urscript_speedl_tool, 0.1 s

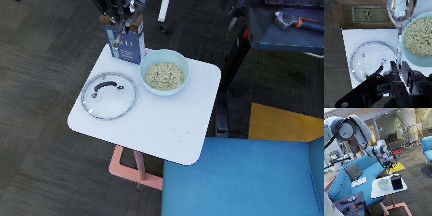R -91 363 401, -1 100 1, 94 1 -33, 10. Camera 573, 1 89 45, 100 -1 0

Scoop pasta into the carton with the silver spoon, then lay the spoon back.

speedl(in_tool([0.002, -0.005, -0.002, 0.00, 0.00, 0.00]), a=5)
rq_move(254)
